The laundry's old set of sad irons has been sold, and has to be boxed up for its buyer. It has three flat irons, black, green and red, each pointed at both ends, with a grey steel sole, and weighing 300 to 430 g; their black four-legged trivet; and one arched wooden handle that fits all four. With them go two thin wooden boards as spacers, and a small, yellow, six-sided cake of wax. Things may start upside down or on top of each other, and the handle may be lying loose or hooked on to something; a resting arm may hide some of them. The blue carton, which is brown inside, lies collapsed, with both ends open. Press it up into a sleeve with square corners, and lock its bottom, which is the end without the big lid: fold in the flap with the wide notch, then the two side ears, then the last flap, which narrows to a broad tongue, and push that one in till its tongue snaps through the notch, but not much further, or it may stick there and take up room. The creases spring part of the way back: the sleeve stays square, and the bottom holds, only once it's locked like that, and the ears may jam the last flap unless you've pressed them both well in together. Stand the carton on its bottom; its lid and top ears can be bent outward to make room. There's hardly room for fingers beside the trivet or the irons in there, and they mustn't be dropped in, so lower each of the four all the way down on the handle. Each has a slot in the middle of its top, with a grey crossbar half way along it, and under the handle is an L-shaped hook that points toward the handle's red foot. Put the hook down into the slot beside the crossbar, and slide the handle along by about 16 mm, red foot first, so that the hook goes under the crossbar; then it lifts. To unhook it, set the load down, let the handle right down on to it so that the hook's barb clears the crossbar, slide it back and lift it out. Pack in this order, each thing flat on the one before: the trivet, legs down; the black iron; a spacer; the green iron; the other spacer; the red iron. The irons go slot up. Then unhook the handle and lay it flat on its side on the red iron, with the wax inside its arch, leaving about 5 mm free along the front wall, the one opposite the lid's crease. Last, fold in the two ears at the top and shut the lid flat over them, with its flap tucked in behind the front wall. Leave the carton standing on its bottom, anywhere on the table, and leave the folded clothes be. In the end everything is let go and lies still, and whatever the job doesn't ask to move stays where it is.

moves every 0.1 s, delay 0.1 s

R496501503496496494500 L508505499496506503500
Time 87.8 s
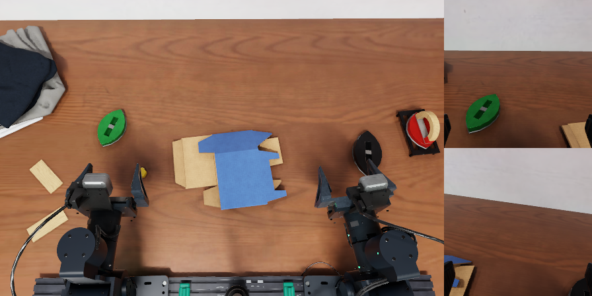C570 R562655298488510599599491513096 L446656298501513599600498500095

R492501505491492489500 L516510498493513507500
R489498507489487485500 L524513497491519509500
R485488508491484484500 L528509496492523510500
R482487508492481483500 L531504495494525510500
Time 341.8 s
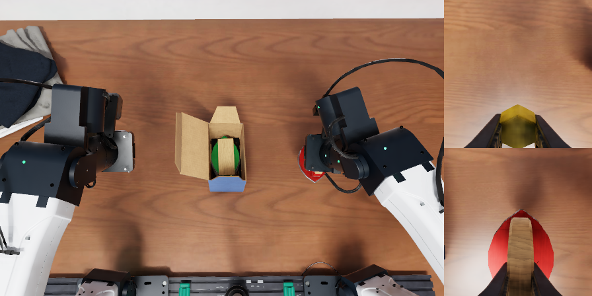C570 R549658306501593536600500498016 L451645304498589545600502500023

R469485514505499500490 L506494499502503498500
R470486513505500500490 L506495499502503498500
R470486513505500499490 L505495499502503498500
R467485514505499500490 L505496499501503498500
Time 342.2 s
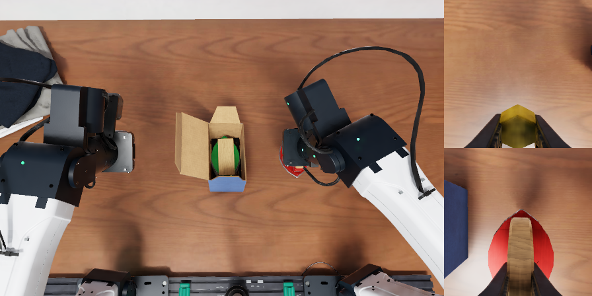C570 R538655308498593536600500504016 L451644304499589545600502499023

R471486513505500500490 L504497500
R478488511505501500490 L502498500
R482489511505502500490
R484490510505502500490
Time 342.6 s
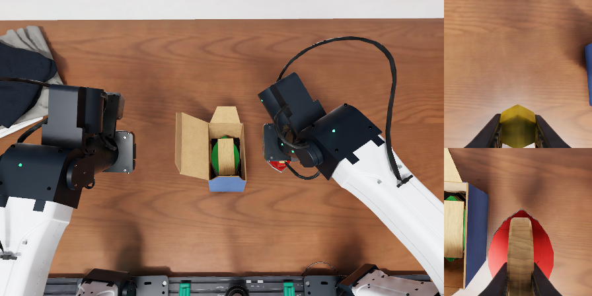C570 R530653310497593537600500507016 L452644304501589546600500497023

R485490509505502500490
R486491509504502500490
R487491509504502500490
R487491509505502500490
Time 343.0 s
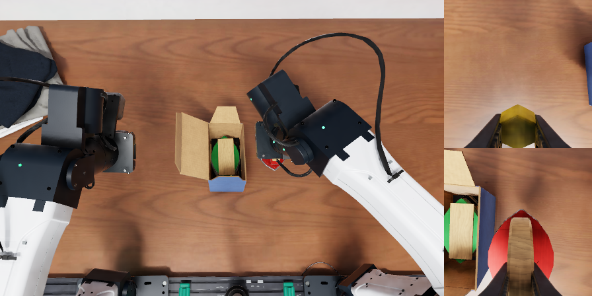C570 R527652311497593537600500508016 L452643304501589546600500496023

R489492508505502500490
R494493506504503499490
R497494506504504499490
R497494506504504499490
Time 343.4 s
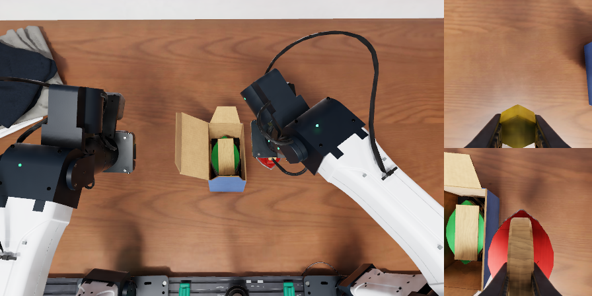C570 R525651311497593537600500507016 L452643304501589546600500496023

R496494507504503500490
R495494507504503500490
R495494507504502500490
R495494507504502500490
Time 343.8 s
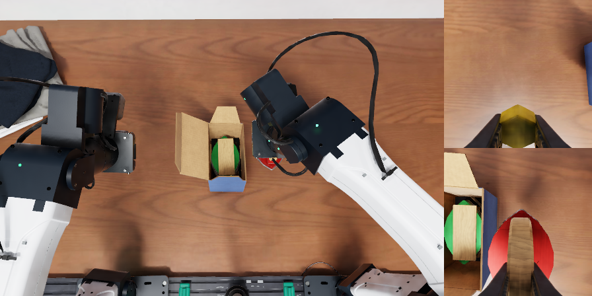C570 R525651311498593537600500505016 L452643304501589546600500496023

R496495506504501499490
R497496504503501500490
R499498503
R499499502
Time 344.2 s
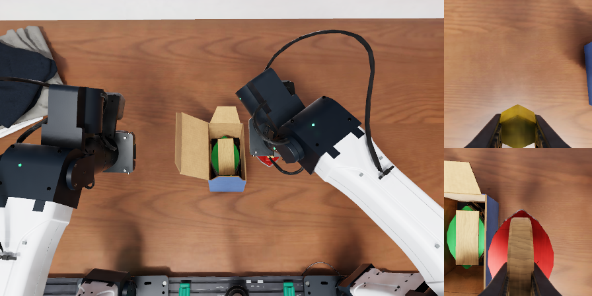C570 R524650312499592540600499504016 L452643304501589546600500496023

R500499501
hold
hold
R485500500
R470500499501500501490
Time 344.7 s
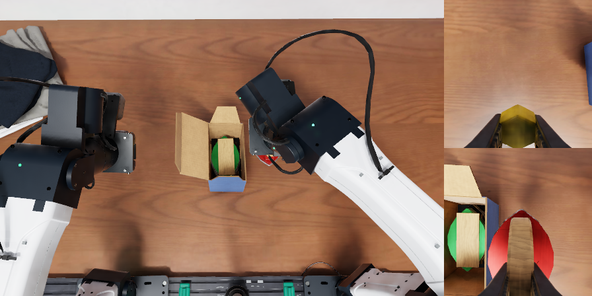C570 R524650313499591541600499504016 L452643304501589546600500496023

R459500497
R462503496500501502490
R470503497
R478503498501503501490
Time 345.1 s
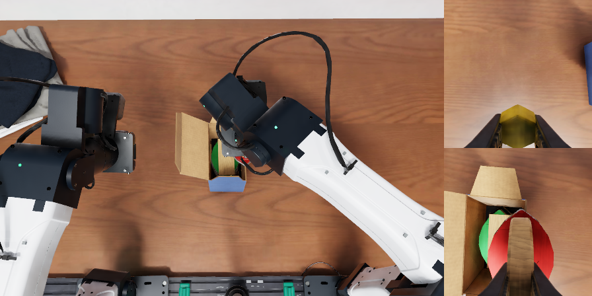C570 R510650312496591542600501507016 L452643304501589546600500496023

R482502499
R486501499
R490501500
R495504499
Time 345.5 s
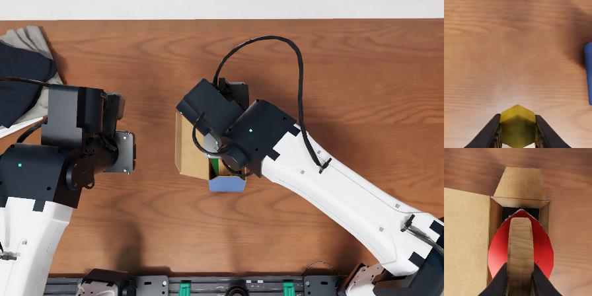C570 R503650312495590543600503506016 L452643304501589546600500496023

R499508499
R500510499
R500512499
R501515498
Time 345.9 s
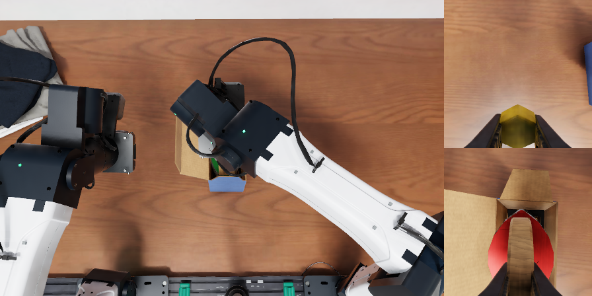C570 R501650312495590544600504505016 L452643304501589546600500496023

R503517496
R505517495498500497490
R507516495497500496490
R507513495498500496490
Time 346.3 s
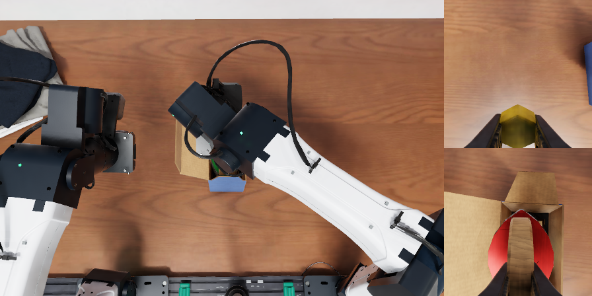C570 R500652313494589545600505504016 L452643304501589546600500496023

R506511495498500497490
R506511495498500497490
R506511495498500497490
R505508496498500497490
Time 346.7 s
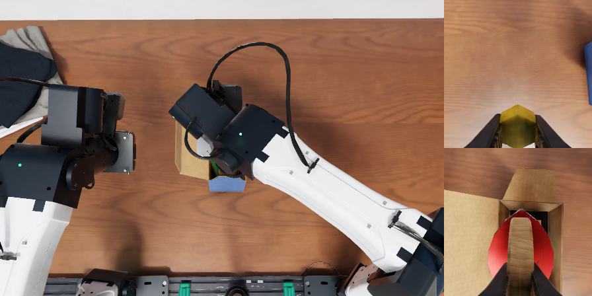C570 R501653312495590544600504504016 L452643304501589546600500496023

R503504498
R502502499
R502502498
R502501499
